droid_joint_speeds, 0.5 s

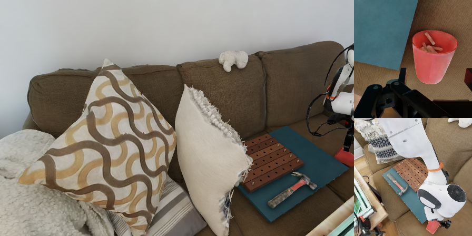R joints -14 70 -32 -101 43 150 91, 338 -449 119, -23 -7 -97, 33 -94 -1, 82. Camera 1 733 880, 70 -37 -60, -43 -90 5

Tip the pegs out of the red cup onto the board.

[0.00, 0.00, 0.00, 0.00, 0.00, 0.00, 0.00, 0.07]
